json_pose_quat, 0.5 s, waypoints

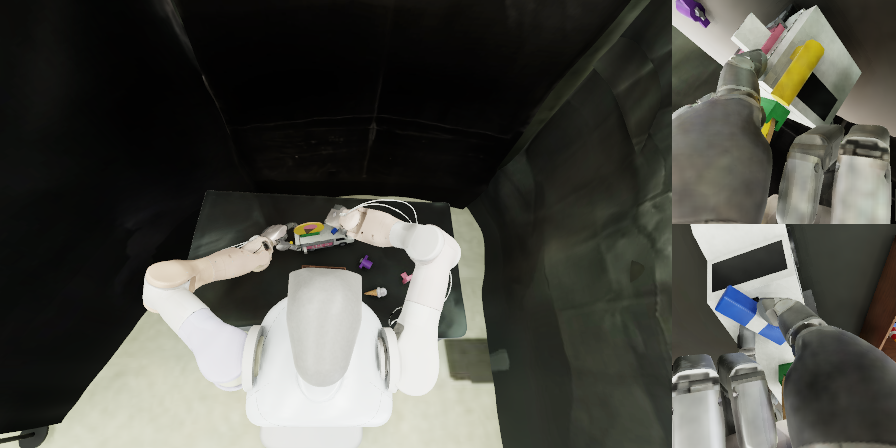R 509 -46 110, 14 -15 -98, -74 -67 0, 14, tips -41 -86 195, -41 -109 196, -22 -78 98, -3 -80 91, 16 -86 80. L 468 131 81, 9 -58 -81, 98 18 -2, 73, tips -54 57 198, -54 146 198, -25 79 97, -3 80 94, 15 86 83. Camera -11 -22 1219, 44 -1 -90, 1 -100 2
{"right": {"position": [0.509, -0.046, 0.110], "rotation": [0.041, 0.909, -0.403, 0.096], "gripper": 0.014, "thumb": [-0.041, -0.086, 0.195], "index": [-0.041, -0.109, 0.196], "middle": [-0.022, -0.078, 0.098], "ring": [-0.003, -0.080, 0.091], "little": [0.016, -0.086, 0.080]}, "left": {"position": [0.468, 0.131, 0.081], "rotation": [0.233, 0.607, 0.732, -0.205], "gripper": 0.073, "thumb": [-0.054, 0.057, 0.198], "index": [-0.054, 0.146, 0.198], "middle": [-0.025, 0.079, 0.097], "ring": [-0.003, 0.080, 0.094], "little": [0.015, 0.086, 0.083]}}

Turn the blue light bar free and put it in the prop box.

{"right": {"position": [0.508, -0.048, 0.113], "rotation": [0.060, 0.820, -0.563, 0.084], "gripper": 0.000}, "left": {"position": [0.468, 0.132, 0.081], "rotation": [0.232, 0.606, 0.733, -0.204], "gripper": 0.054, "thumb": [-0.055, 0.056, 0.198], "ring": [-0.003, 0.080, 0.093]}}
